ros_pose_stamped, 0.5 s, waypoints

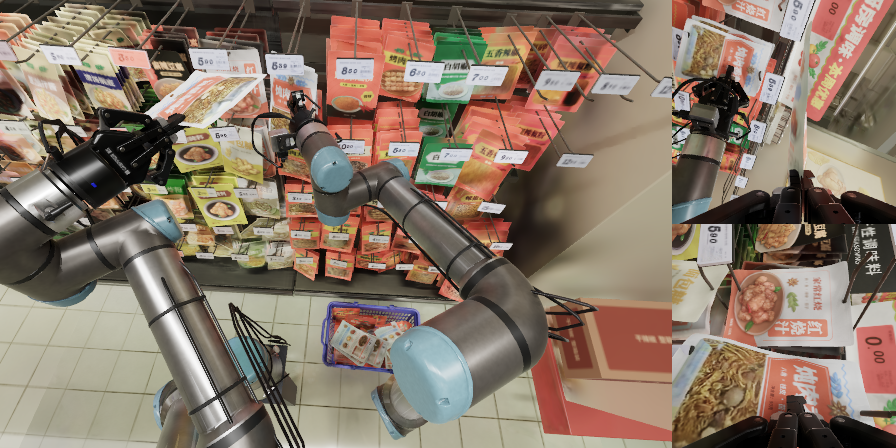R 550 173 1406, 90 38 -22, 21 5 98, 0. L 253 295 1596, 80 -60 0, 22 30 93, 4. Camera -129 43 1941, 53 1 -85, 5 -100 2
right_pose: {position: {x: 0.5503, y: 0.1733, z: 1.4063}, orientation: {x: 0.442, y: 0.643, z: 0.527, w: 0.338}}
right_gripper: {position: 0.0000}
left_pose: {position: {x: 0.2532, y: 0.2945, z: 1.5959}, orientation: {x: 0.560, y: 0.429, z: 0.190, w: 0.683}}
left_gripper: {position: 0.0037}

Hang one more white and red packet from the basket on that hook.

right_pose: {position: {x: 0.5887, y: 0.1749, z: 1.4052}, orientation: {x: 0.442, y: 0.644, z: 0.526, w: 0.337}}
left_pose: {position: {x: 0.2532, y: 0.2945, z: 1.5959}, orientation: {x: 0.560, y: 0.430, z: 0.190, w: 0.683}}
left_gripper: {position: 0.0001}
